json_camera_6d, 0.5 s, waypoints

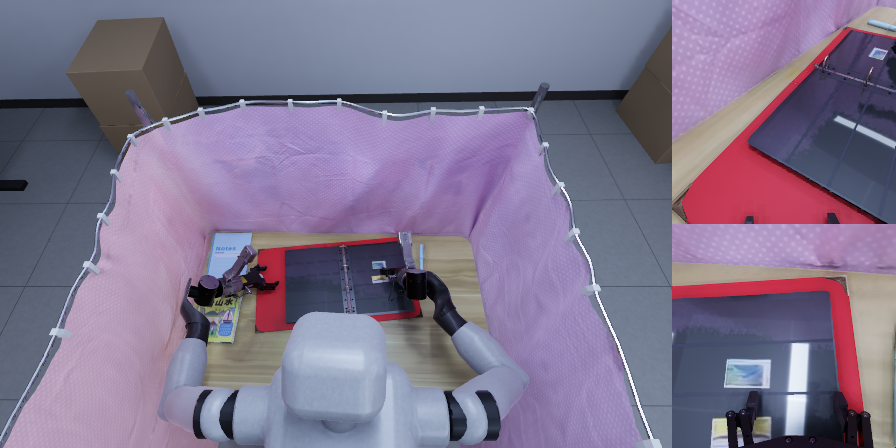R 207 160 1366, -9 -6 99, 100 -3 9, 71. L -235 184 1372, 63 -7 77, 63 62 -46, 71. Camera 1240, -3 -57 -82
{"right": {"position": [0.207, 0.160, 1.366], "rotation": [-0.022, -0.998, -0.062, 0.996, -0.028, 0.088], "gripper": 0.071}, "left": {"position": [-0.235, 0.184, 1.372], "rotation": [0.449, -0.778, -0.439, 0.635, 0.623, -0.456], "gripper": 0.071}}

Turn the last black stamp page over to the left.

{"right": {"position": [0.177, 0.103, 1.280], "rotation": [0.194, -0.980, 0.053, 0.885, 0.198, 0.422], "gripper": 0.071}, "left": {"position": [-0.229, 0.181, 1.363], "rotation": [0.451, -0.782, -0.430, 0.632, 0.620, -0.465], "gripper": 0.071}}
